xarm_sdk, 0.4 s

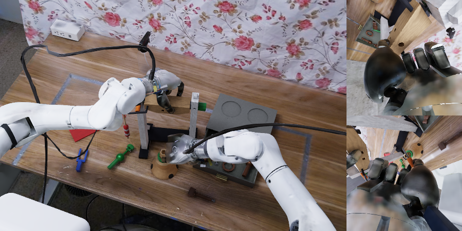R 441 -107 204, 27 2 -96, 2 -100 -2, 11, tips 4 -161 234, 4 -180 236, 9 -149 145, 31 -152 138, 49 -153 126. L 580 -42 299, 3 -20 -98, 100 7 1, 41, tips -35 147 228, -35 200 226, -17 159 128, 3 162 122, 21 171 111. Camera -113 -283 1311, 53 19 -83, 33 -94 0
right.set_servo_cartesian([441.0, -106.9, 204.1, -178.9, -15.7, 0.8])
right.set_gripper_position(98)
right.move_thumb(4.5, -161.1, 234.5)
right.move_index(4.4, -180.4, 236.5)
right.move_middle(9.2, -149.2, 144.9)
right.move_ring(30.7, -151.9, 138.2)
right.move_little(49.4, -153.1, 126.3)
left.set_servo_cartesian([579.9, -42.2, 298.6, 179.2, 11.5, 93.9])
left.set_gripper_position(365)
left.move_thumb(-35.2, 146.7, 227.5)
left.move_index(-34.9, 199.6, 225.5)
left.move_middle(-17.0, 158.7, 128.0)
left.move_ring(3.2, 162.1, 122.1)
left.move_little(20.7, 170.7, 110.8)

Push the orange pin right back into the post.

right.set_servo_cartesian([491.2, -125.8, 295.9, -179.9, -19.6, 12.1])
right.set_gripper_position(20)
right.move_thumb(4.2, -160.4, 234.8)
right.move_index(4.3, -180.8, 236.6)
right.move_middle(9.1, -149.3, 144.8)
left.set_servo_cartesian([580.0, -42.2, 298.6, 179.2, 11.4, 93.9])
left.set_gripper_position(240)
left.move_thumb(-35.3, 146.3, 227.6)
left.move_index(-34.8, 199.4, 225.5)
left.move_little(20.6, 170.8, 110.7)
